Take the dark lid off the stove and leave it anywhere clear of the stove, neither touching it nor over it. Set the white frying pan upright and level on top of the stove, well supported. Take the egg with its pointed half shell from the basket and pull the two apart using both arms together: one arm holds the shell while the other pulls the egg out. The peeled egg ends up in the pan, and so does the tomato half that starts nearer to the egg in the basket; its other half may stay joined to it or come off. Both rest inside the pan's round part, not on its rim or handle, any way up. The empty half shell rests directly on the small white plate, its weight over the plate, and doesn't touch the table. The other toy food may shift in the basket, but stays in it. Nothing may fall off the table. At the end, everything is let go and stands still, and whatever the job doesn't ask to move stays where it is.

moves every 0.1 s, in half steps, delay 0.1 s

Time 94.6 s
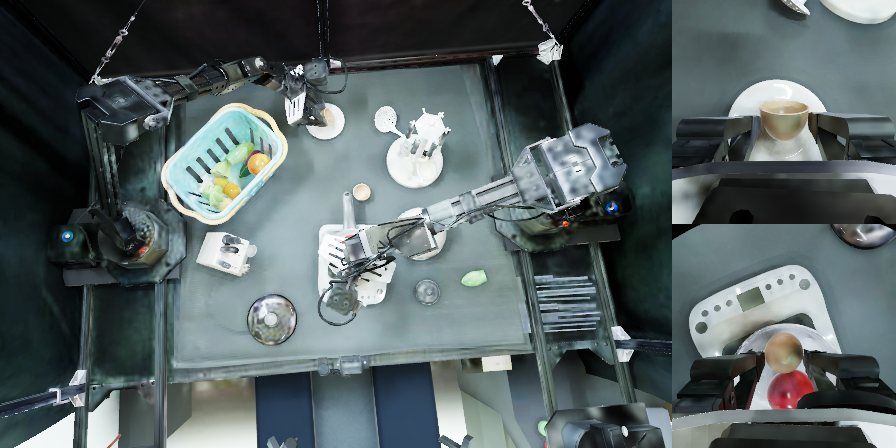C577 R513722276486599495589510456035 L493733376565575490496517598038

hold
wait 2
R500500500500500498514 L500498502500500500514
R500500500500500498513 L500500500500500500513
R498498500500500500511 L500500500500500500511
R496496500
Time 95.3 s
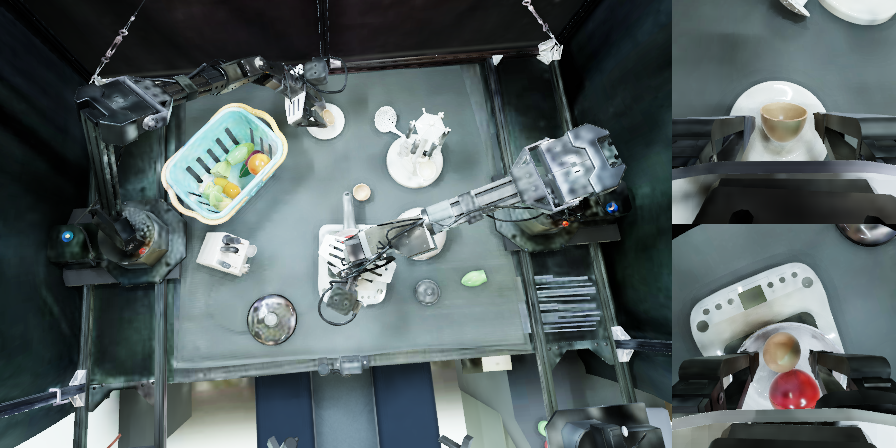C577 R514722276488599496589509456047 L493733376566575490496517598050

R496496500
R496496500
hold
R502478500 L490482503
R504456500 L482466504
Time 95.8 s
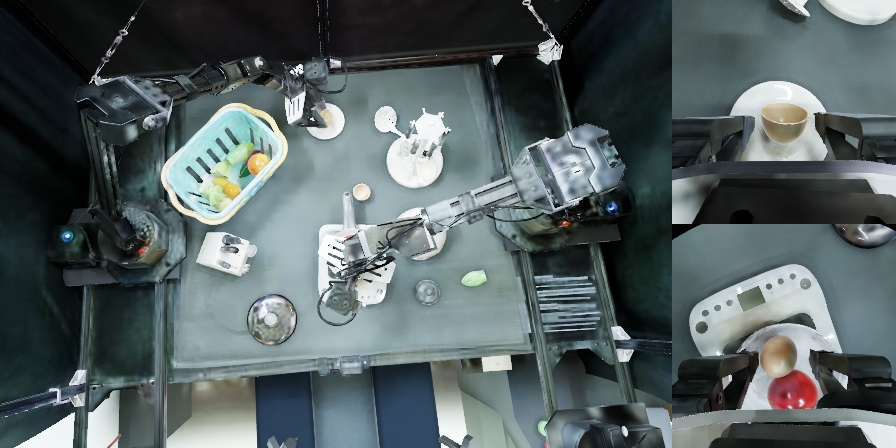C577 R513722276487599496589510456047 L493732376566575490497516599050

R518438496 L471450509
R529424491 L464446517
R548418476 L457438528
R563418470 L453430536
R550446478 L467450531
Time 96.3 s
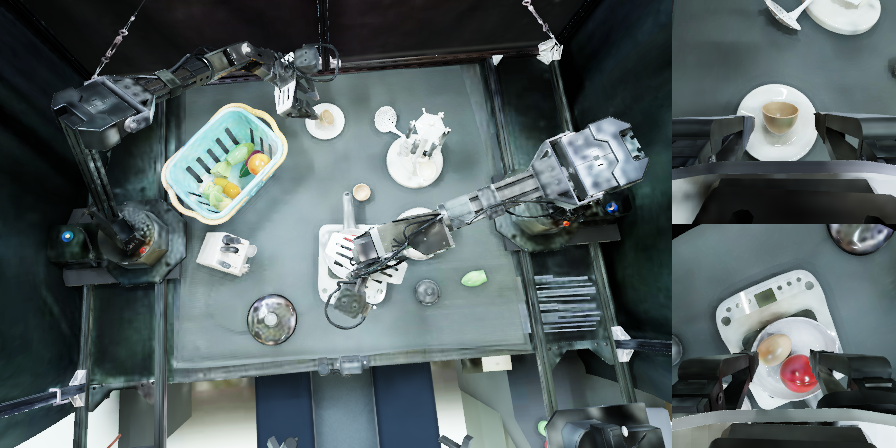C577 R520708273487599495589510455047 L487720378565575488498517599050

R527474490 L484472523
R512494501 L497490514
R507500507 L499496510
R508500505 L501496510
R506498505 L501496510
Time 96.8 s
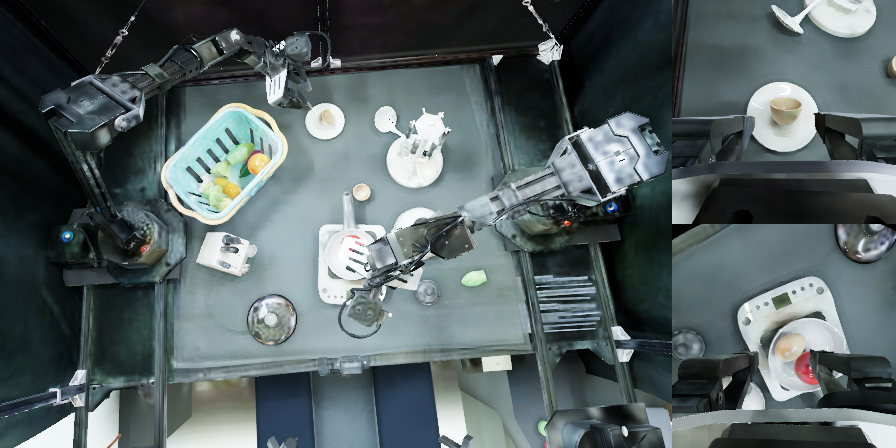C577 R523705271487599495589510456047 L485717379565575489497517599050

R504498504 L499498508
R502500502 L497500506
L497502506
L498502504
hold
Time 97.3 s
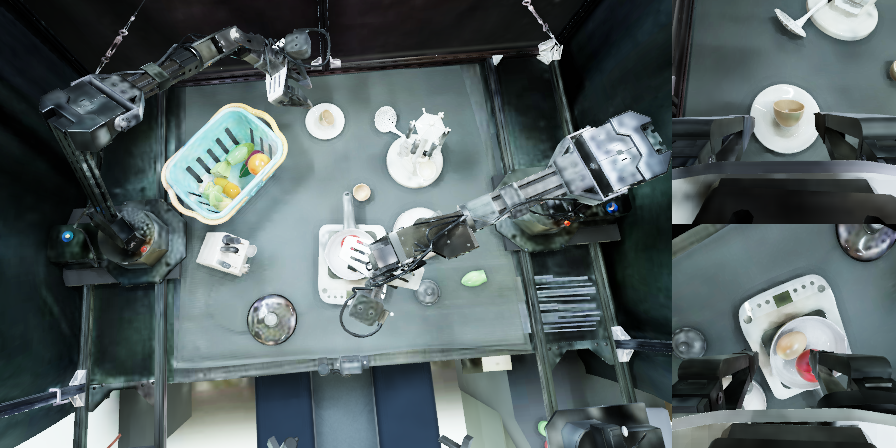C577 R523705271487599496589510456047 L485716380566575490497517599050

hold
hold
hold
hold
hold
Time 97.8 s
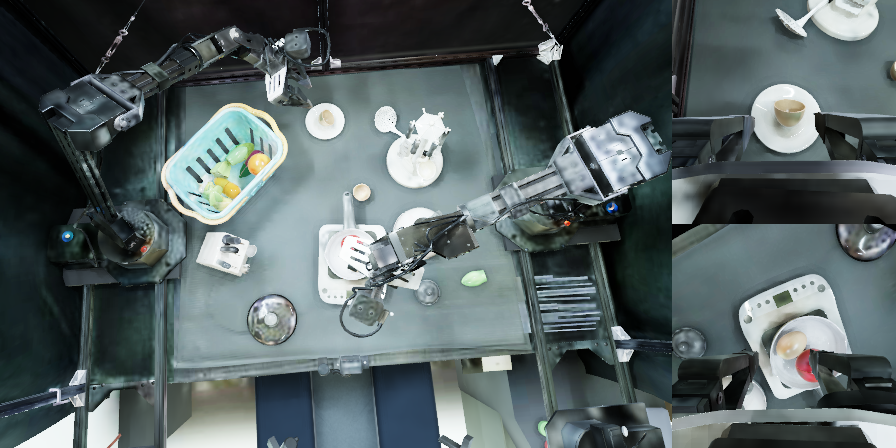C577 R523705271487599496589510456047 L485716380566575490497517599050

hold
hold
hold
hold
hold
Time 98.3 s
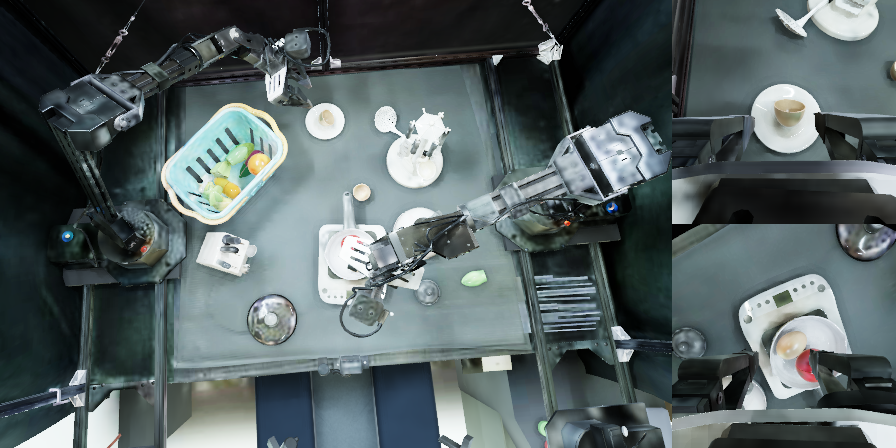C577 R523705271487599496589510456047 L485716380566575490497517599050

hold
hold
hold
hold
hold
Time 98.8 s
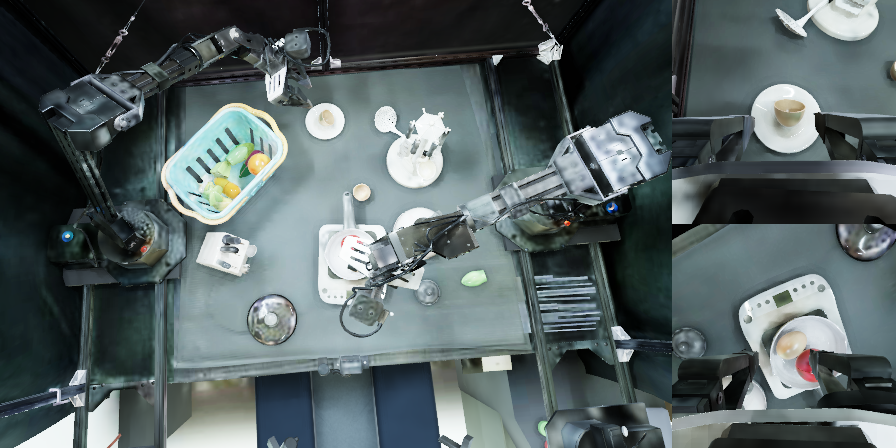C577 R523705271487599496589510456047 L485716380566575490497517599050

done
